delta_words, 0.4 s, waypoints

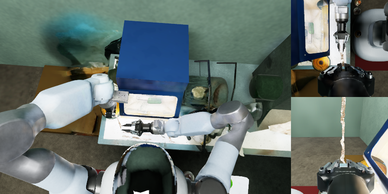R -110 1169 304, -95 31 8, 8 0 100, 22. L -132 938 306, 4 100 0, -8 0 -100, 10. Camera 1299, 2 92 39, 100 -2 0

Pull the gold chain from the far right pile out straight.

R left 2 up 1 near 1 tipaway 0 close 20 L tipaway 0 close 6
